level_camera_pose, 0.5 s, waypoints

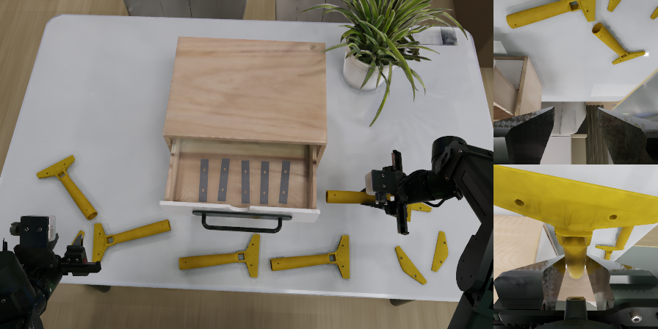R 255 836 278, -67 73 8, -5 7 -100, 25. L -331 734 162, 1 67 74, -100 -1 2, 44. Camera 969, 0 92 39, 100 1 0
R564709319433573508495507400025 L417683291501567574400499502044

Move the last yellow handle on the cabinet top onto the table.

R550730318430571497510506401012 L417684291501567574400499502044
